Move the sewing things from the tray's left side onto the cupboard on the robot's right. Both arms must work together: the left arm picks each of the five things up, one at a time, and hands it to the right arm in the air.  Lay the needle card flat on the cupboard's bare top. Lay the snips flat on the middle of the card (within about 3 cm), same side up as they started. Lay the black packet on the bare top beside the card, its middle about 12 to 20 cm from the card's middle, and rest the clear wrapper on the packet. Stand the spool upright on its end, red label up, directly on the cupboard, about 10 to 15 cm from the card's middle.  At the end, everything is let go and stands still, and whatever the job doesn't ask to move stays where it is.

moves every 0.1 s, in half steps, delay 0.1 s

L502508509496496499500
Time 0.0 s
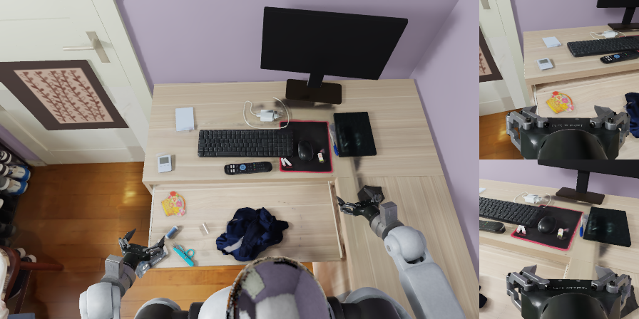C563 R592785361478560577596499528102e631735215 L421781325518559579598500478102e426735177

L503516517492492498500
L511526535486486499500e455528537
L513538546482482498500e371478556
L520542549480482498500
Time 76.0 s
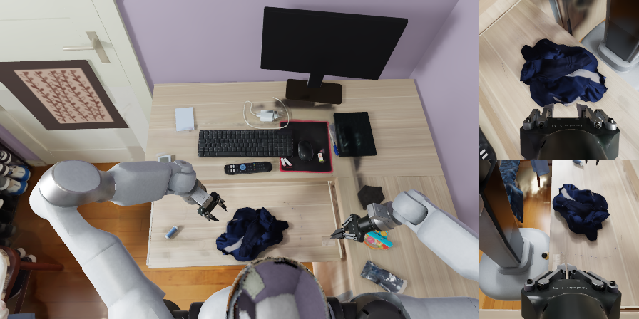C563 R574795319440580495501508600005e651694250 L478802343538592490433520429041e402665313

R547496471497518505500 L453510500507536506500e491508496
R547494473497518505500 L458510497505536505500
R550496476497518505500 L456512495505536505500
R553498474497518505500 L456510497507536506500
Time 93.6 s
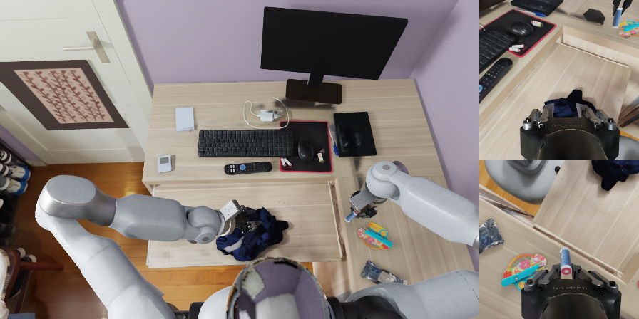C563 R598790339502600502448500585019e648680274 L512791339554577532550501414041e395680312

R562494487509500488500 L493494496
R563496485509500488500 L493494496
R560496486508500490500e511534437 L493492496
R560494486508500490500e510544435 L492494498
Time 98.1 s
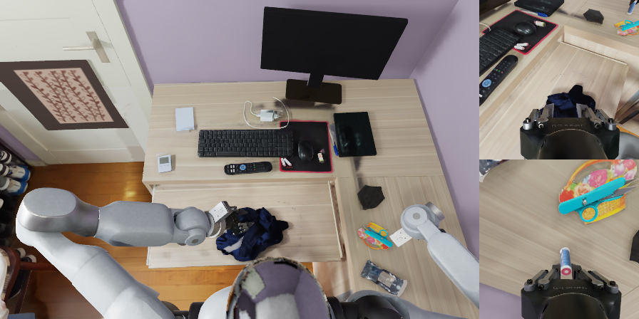C563 R649802332536590523446500584025e650702237 L505788337555577532550501413041e388679303

R496500499500500500520
R496500499500500500506
hold
hold
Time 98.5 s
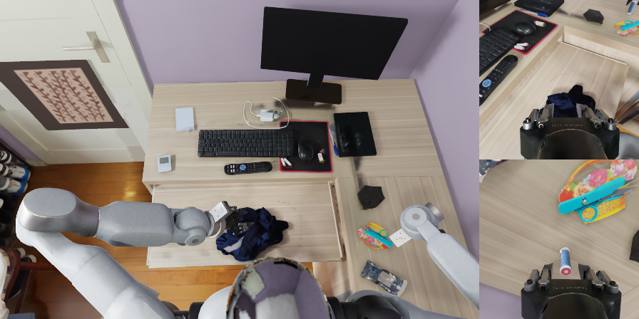C563 R648802332536590523446500584046e649702237 L505788337555577532550501413041e388679303

hold
R498490500
R497482497
R490462498
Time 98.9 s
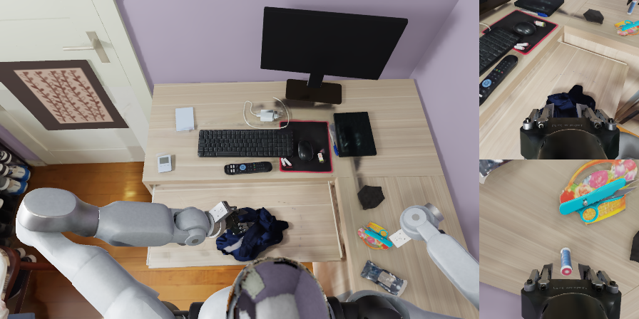C563 R648801331536590523446500584046e649703235 L505788337555577532550501413041e388679303

R488450497
R486442499
R486442497
R486442499
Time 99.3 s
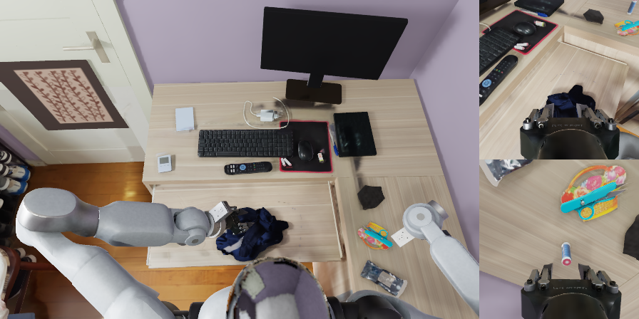C563 R646790329537590522447501585046e648705231 L505788337555577532550501413041e388679303

R488442499e498492489
R491454502e501484494
R496468501
R498484500
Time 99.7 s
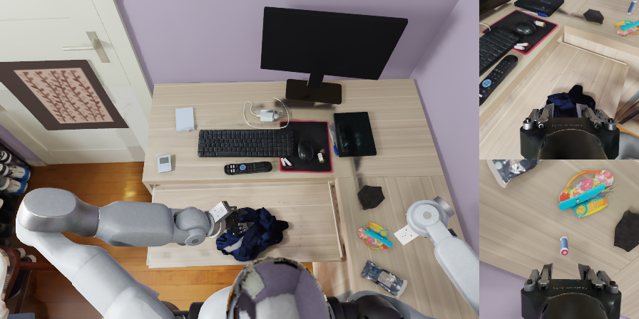C563 R644782329536590523447500585046e647705229 L505788337555577532550501413041e388679303

R498494502
hold
hold
hold
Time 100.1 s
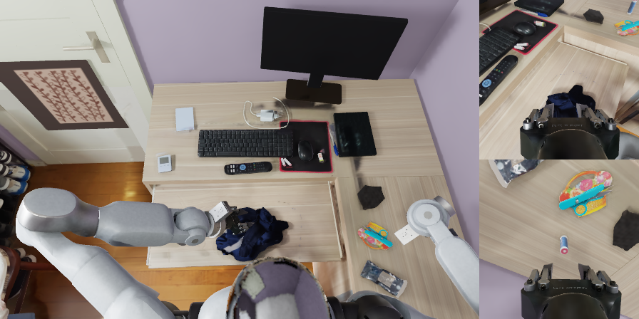C563 R644781329536590523446500584046e647705229 L505788337555577532550501413041e388679303

hold
hold
hold
hold
